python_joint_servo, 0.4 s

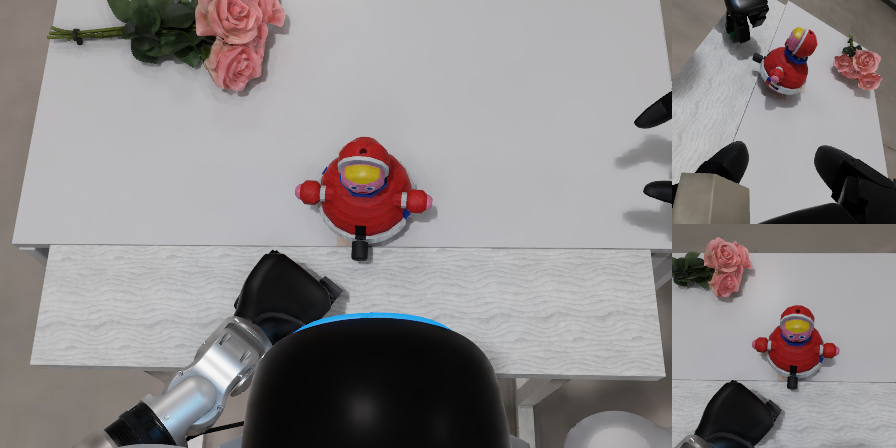R joints -80 -89 115 25 57 -52 -9, 299 -251 202, 13 83 -55, 89 14 43, 49, tips -12 47 129, -16 105 126, -48 36 55. L joints -7 40 -44 -17 74 11 -4, 199 92 12, 0 -1 -100, 63 -77 1, 18, tips 17 72 123, 17 96 127, 51 47 52. Camera -1 2 845, 35 5 -93, -1 -100 -6
right.servo_j([-1.398, -1.550, 2.009, 0.428, 1.001, -0.910, -0.154])
right.gripper.move(0.049)
right.move_thumb(-0.012, 0.047, 0.129)
right.move_index(-0.016, 0.105, 0.126)
right.move_middle(-0.048, 0.036, 0.055)
left.servo_j([-0.115, 0.706, -0.771, -0.291, 1.292, 0.194, -0.076])
left.gripper.move(0.018)
left.move_thumb(0.017, 0.072, 0.123)
left.move_index(0.017, 0.096, 0.127)
left.move_middle(0.051, 0.047, 0.052)

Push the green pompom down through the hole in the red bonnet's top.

right.gripper.move(0.054)
right.move_thumb(-0.012, 0.048, 0.129)
right.move_index(-0.016, 0.104, 0.126)
left.servo_j([-0.127, 0.759, -0.699, -0.329, 1.095, 0.126, -0.095])
left.gripper.move(0.000)
